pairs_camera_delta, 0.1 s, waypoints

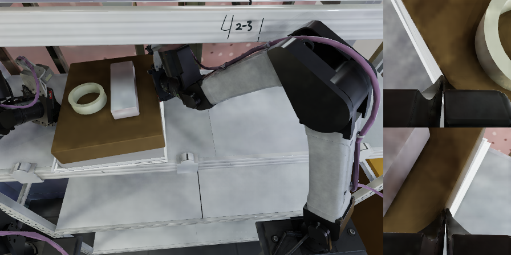R -100 -122 695, -53 -33 78, 82 -43 37, 0. L -379 -49 682, 30 -33 89, 94 27 -22, 0. Camera 568, 3 -61 -79

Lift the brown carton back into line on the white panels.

R: position x=-23 y=+26 z=-7 rotation rx=-1.8 ry=-4.4 rz=-3.0 | L: position x=+31 y=+3 z=-5 rotation rx=+0.6 ry=+5.7 rz=+2.8
